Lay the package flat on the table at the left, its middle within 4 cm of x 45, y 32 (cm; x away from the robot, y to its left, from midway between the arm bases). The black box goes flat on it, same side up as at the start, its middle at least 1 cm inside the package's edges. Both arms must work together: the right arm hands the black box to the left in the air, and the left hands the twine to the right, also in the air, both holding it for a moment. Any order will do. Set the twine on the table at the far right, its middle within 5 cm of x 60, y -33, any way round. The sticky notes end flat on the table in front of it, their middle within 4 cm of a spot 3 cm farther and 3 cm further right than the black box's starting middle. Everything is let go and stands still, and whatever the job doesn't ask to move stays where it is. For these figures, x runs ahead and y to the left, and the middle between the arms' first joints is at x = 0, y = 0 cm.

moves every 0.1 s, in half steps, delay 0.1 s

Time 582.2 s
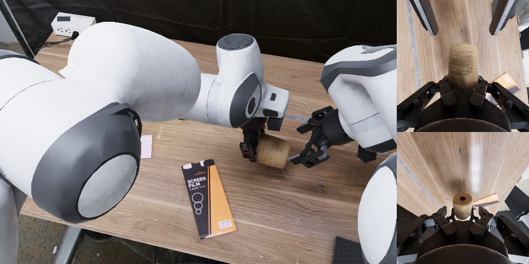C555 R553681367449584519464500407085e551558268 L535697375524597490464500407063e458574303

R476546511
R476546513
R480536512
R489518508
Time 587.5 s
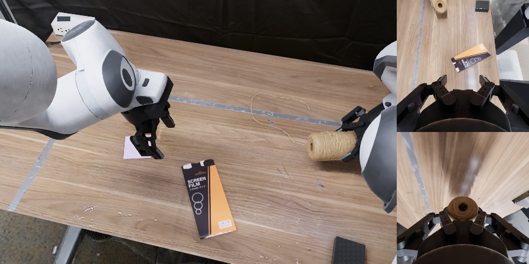C555 R591700378446584496509500400062e569584296 L475681369541591490476501403085e430554282

R540522504498488500490 L434500489499498494500
R531534504498490500490 L434500489499498494500
R521540504498494500490 L432500490499496494500
R511540502 L439502490499496496500
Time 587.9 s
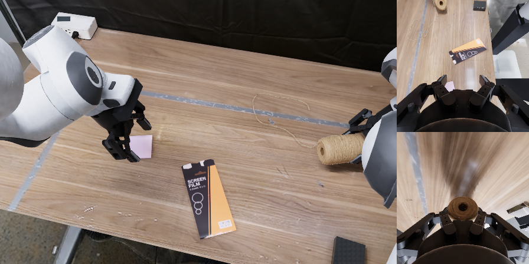C555 R597707379446584492515500401062e573591299 L462681368545589490479500402085e426553280

R506534499 L451500490499498496500
R502526500 L461500492
R502512502 L477502497
L481502496500498498500
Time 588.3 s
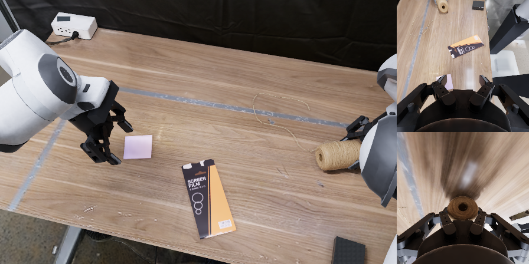C555 R597713379447584491516500401062e574594301 L453681366547588491480500402085e424553278

L481502496
L475502497
L479500496
L487500495498500500500
